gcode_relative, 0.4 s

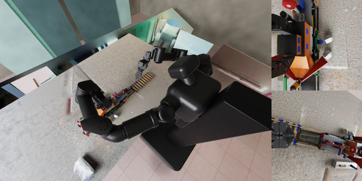R 420 4 165, 0 50 -87, 96 23 13, 0. L 423 413 169, 17 -1 -99, 1 100 -1, 60. Camera -38 468 996, 38 -36 -85, -70 -71 -1

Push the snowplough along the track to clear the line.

T2 G91 G1 X-0.1 Y13.0 Z0.3 A0.0 B0.0 C0.0 S58.6
